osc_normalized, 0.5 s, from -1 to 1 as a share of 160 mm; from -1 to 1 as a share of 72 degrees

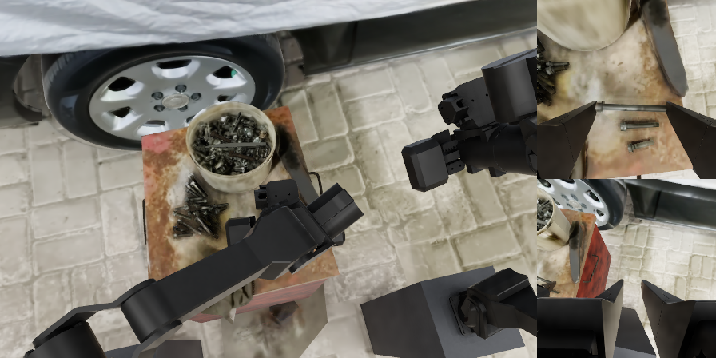R 242 -258 206, 49 9 -87, 18 -98 0, 20. L 211 -15 46, 40 -4 -91, -9 -100 1, 77. Camera 32 48 759, 35 -8 -93, -21 -98 0

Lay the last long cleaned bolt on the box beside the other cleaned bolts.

[0.000, 0.000, 0.000, 0.000, 0.000, 0.000, 0.53, 0.008, -0.006, -0.155, 0.013, -0.002, 0.014, -0.64]
